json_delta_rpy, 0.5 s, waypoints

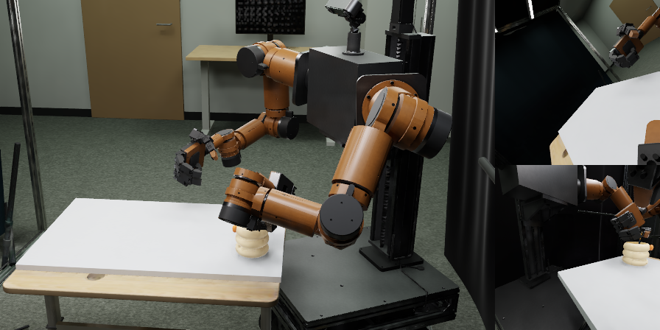R 367 -189 170, -51 86 -3, -64 -35 69, 76, tips -97 -68 154, -121 -146 154, -97 -166 152, -37 -90 42, -19 -109 35. L 346 144 135, 67 -70 -26, -72 -69 0, 31, tips -95 79 144, -91 109 148, -67 125 145, -37 91 42, -19 109 34. Camera 906 1673 879, -32 -88 -34, -94 35 0

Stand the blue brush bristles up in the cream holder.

{"right": {"position": {"x": 0.1, "y": 0.0, "z": 0.1}, "thumb": {"thumb_x": 0.5, "thumb_y": -0.1, "thumb_z": -0.1}, "middle": {"middle_x": -0.6, "middle_y": -0.7, "middle_z": -0.1}, "ring": {"ring_x": -0.2, "ring_y": -0.2, "ring_z": -0.2}, "little": {"little_x": -0.4, "little_y": -0.3, "little_z": -0.7}}, "left": {"position": {"x": -10.6, "y": 13.5, "z": 20.4}, "rotation": {"roll": 0.1, "pitch": 0.0, "yaw": 0.0}, "grip": 0.20, "middle": {"middle_x": -0.1, "middle_y": 0.1, "middle_z": 0.0}, "ring": {"ring_x": 0.0, "ring_y": 0.1, "ring_z": 0.1}, "little": {"little_x": -0.3, "little_y": 0.2, "little_z": -0.4}}}
